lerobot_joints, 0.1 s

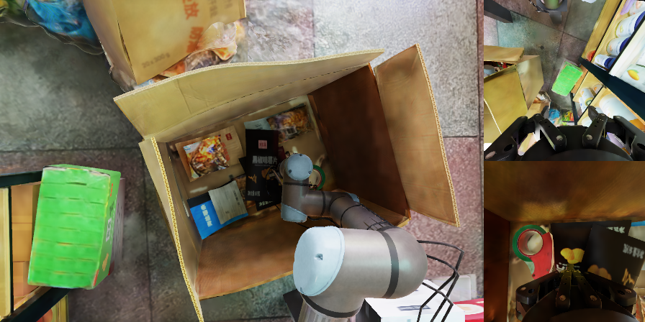R joints 64 -25 107 -167 -93 -21, 513 -361 97, -11 0 -99, 7 100 -1, 0. L joints 73 -125 112 -102 -81 -15, 373 313 822, 45 2 -89, 0 100 2, 87. Camera 662 -153 1352, -5 -6 -100, -35 -93 8
{"right_j1.pos": 64.5, "right_j2.pos": -24.8, "right_j3.pos": 107.1, "right_j4.pos": -167.0, "right_j5.pos": -93.0, "right_j6.pos": -21.4, "right_grip.pos": 0, "left_j1.pos": 72.6, "left_j2.pos": -125.4, "left_j3.pos": 112.5, "left_j4.pos": -102.1, "left_j5.pos": -81.2, "left_j6.pos": -15.4, "left_grip.pos": 99}

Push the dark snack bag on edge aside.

{"right_j1.pos": 65.1, "right_j2.pos": -28.8, "right_j3.pos": 108.8, "right_j4.pos": -165.8, "right_j5.pos": -91.7, "right_j6.pos": -20.8, "right_grip.pos": 0, "left_j1.pos": 72.6, "left_j2.pos": -125.4, "left_j3.pos": 112.5, "left_j4.pos": -102.1, "left_j5.pos": -81.2, "left_j6.pos": -15.4, "left_grip.pos": 100}
